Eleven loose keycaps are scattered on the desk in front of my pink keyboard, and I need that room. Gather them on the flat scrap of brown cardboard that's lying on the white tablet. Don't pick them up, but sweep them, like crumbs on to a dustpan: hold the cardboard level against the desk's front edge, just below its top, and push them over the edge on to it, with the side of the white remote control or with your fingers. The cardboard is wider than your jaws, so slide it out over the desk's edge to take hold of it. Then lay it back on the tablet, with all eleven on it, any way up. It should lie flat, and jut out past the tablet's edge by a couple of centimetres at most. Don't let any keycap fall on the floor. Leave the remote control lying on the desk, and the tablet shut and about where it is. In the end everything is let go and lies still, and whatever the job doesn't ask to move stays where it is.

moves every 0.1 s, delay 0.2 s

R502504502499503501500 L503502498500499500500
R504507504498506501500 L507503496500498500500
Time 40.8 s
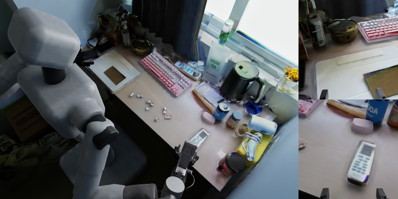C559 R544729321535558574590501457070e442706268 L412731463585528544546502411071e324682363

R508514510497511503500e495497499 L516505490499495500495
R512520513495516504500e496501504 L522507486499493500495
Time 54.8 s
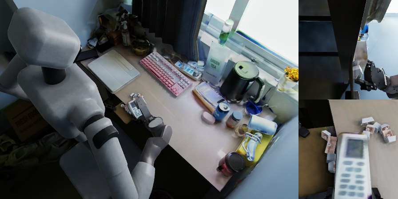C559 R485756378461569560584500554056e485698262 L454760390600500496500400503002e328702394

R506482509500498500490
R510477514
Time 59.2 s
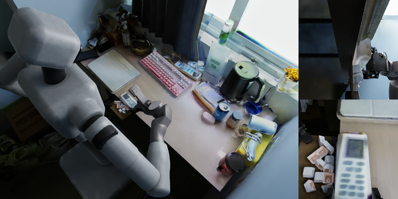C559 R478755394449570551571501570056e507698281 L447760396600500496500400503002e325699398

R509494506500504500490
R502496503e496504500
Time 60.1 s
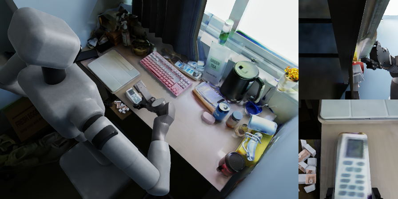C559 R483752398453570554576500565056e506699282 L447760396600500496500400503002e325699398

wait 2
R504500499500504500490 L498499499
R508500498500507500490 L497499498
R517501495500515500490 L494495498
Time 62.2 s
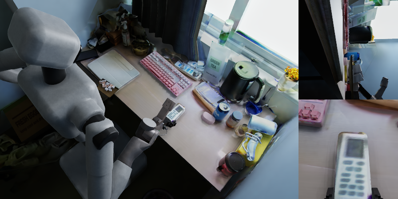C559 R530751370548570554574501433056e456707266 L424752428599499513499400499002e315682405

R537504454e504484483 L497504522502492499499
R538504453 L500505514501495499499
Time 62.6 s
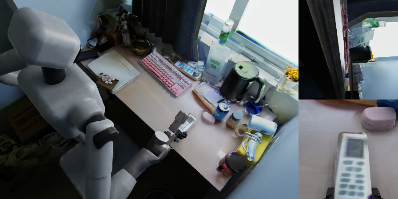C559 R544752354549569553573502431056e457701260 L422753438596497526498400496002e317685402

R528507466 L501503502
R519508477
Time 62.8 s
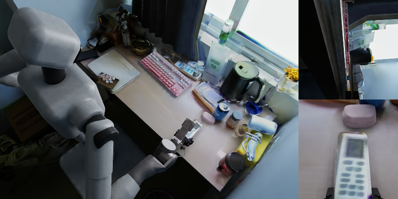C559 R551752346549569553572501431056e459698257 L422754439596497528498400496002e317687401

R513509484
R506507493
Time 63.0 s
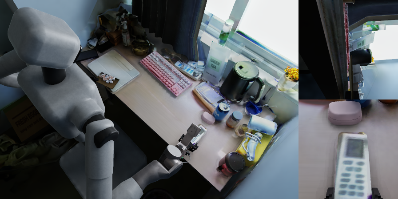C559 R555754340550569552572501431056e460697255 L422754440596496528498400495002e318688400

R504505496
R502502499
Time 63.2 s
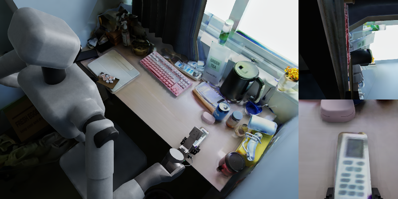C559 R557756337550570552572501431056e461696255 L422755440596496528498400495002e318688400

hold
hold
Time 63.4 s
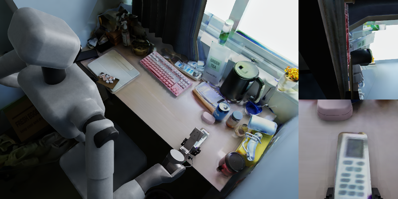C559 R558756337550570552572500430056e461696255 L422755440596497528498400495002e318688400

hold
L500500500500500500514
L500500500500500500508
L500500500500500500505
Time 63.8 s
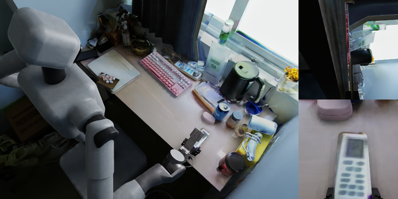C559 R558756337550570552572500431056e461696255 L422755440596497528498400496003e318688400

hold
hold
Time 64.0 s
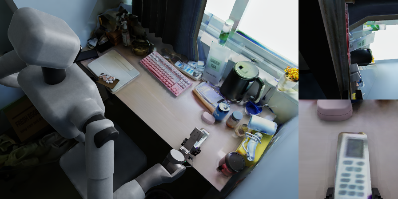C559 R558756337550570552572500431056e461696255 L422755440596497528498400496010e318688400

hold
hold
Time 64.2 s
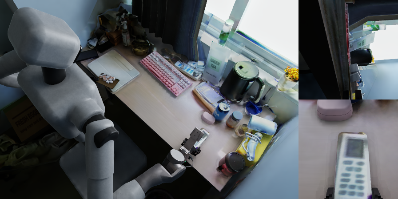C559 R558756337550569552572500431056e462696255 L422755440596497528498400496009e318688400

R500500500500500500516 L500500500500500500505
R500500500500500500516 L500500500500500500505
R500499499500500500514 L495500498
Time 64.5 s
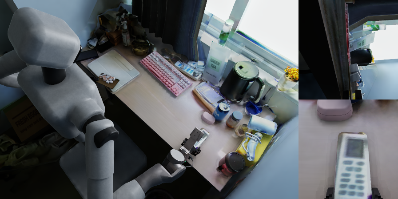C559 R558756337550569552572500431056e462696255 L422755440596497528498400496010e318688400

R500498499 L490500497499500501500
R498491497 L482501495497500503500
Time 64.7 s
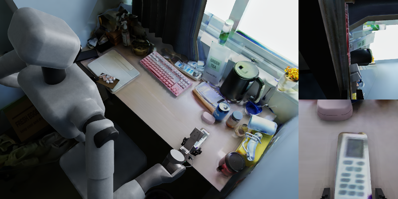C559 R558756337550570552572500431068e462696255 L422754440596496528497400495013e318687400

R496484496 L479499494497500503500
R493477492 L486499491498500502494
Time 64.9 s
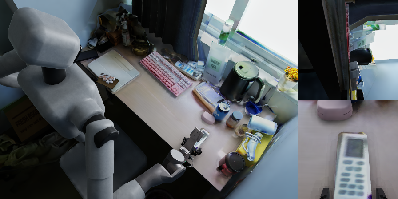C559 R558756337550570552572500431069e461696255 L420755439596498528498400497013e317686400

R489473488 L495499490498500501494
R485470483 L504498490499500500489
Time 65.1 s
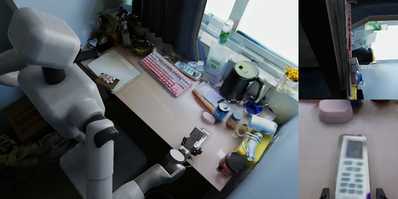C559 R557752336550569552572500431069e460694254 L416755437596500528500400499012e315683400

R482470480 L510499489500500500494
R486477483 L512499494
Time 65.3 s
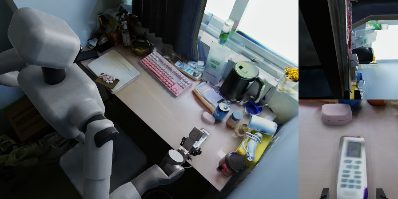C559 R555746334550569552572500431069e457692252 L416754436596500528500400500004e315682399

R490484487 L512499499
R495492493 L511499505
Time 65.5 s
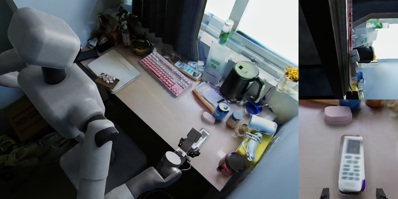C559 R551741330550569552572500431069e452689251 L418754433596501528501400500000e315682398

R498498497 L510499508
L510498510e503506498
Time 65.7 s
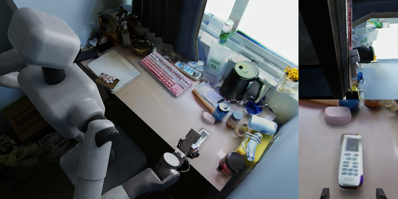C559 R550738328550569552572500431069e450687250 L420754434596501528501400500000e316683398

L509498509e503506498
L506498507500499500514
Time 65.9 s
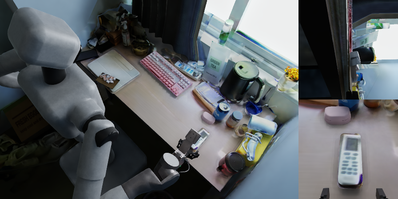C559 R550738328550569552572500431069e449687250 L422755435596501528501400500000e316684398

L503499505500500500508
L495498500500500500512
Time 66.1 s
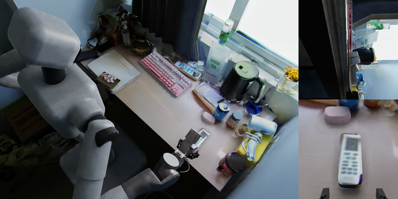C559 R550738328550569552572500431069e449687250 L423754437596501528501400500001e317685398

L488497497501500500505
L479495492500500500515
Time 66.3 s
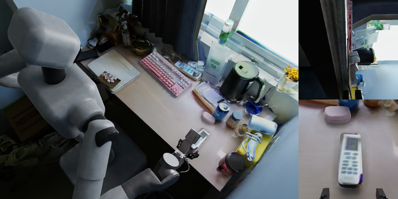C559 R549738328550569552572500431069e449687250 L424754437596500528500400500009e316685398

L475492490500500500512
L474487489500500501539
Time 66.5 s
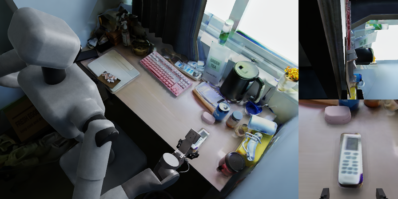C559 R549738328550569552572500431069e449687250 L421753436596500528500400500015e316683398

L475482490500500501533
L481484493500500501535
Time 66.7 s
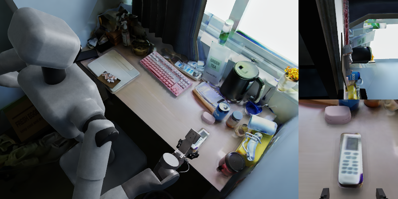C559 R549738328550569552572500431069e449687250 L416751434596500528500400499029e314679397

L487489495500500501519
L494494498500500500510e498492494
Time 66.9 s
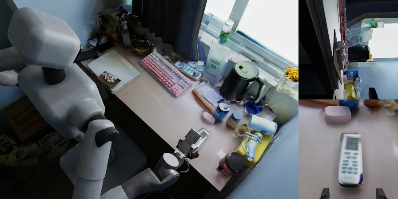C559 R549738328550569552572500431069e449687250 L411747432596500528500400499056e312674397

L497498499e499498494
hold
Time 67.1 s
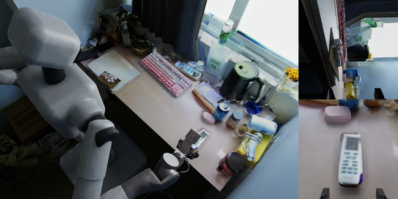C559 R549738328550569552572500431069e449687250 L409746431596500527501400499069e311672397

hold
hold
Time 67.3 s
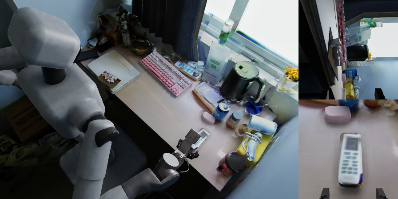C559 R549738328550569552572500431069e449687250 L409745431596500528500400500070e311671396

hold
hold
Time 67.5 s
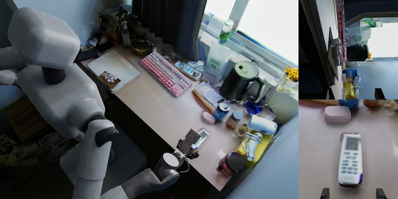C559 R549738328550569552572500431069e449687250 L409745431596500528500400500070e311671396

hold
hold
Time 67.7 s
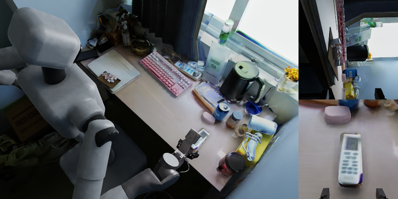C559 R549738328550569552572500431069e449687250 L409745431596500528500400499070e311671396

hold
hold
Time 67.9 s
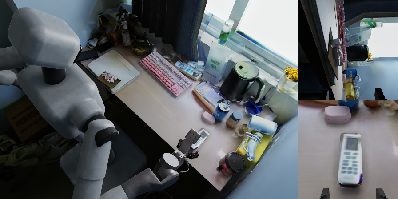C559 R549738328550569552572500431069e449687250 L409745431596500528500400499070e311671396

hold
hold
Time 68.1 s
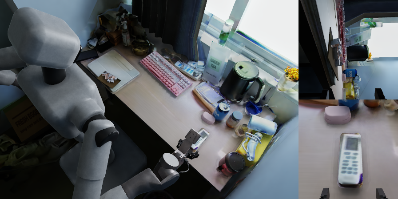C559 R549738328550569552572500431069e449687250 L409745431596500528500400499070e311671396

hold
hold
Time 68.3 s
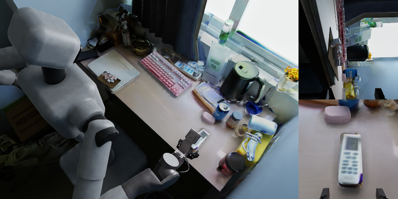C559 R549738328550569552572500431069e449687250 L409745431596500528500400499070e311671396

hold
hold
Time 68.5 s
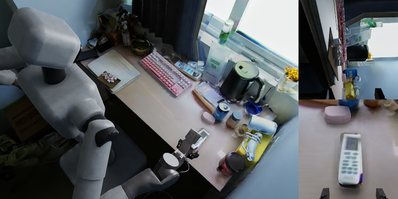C559 R549738328550569552572500431069e449687250 L409745431596500528500400499070e311671396

done
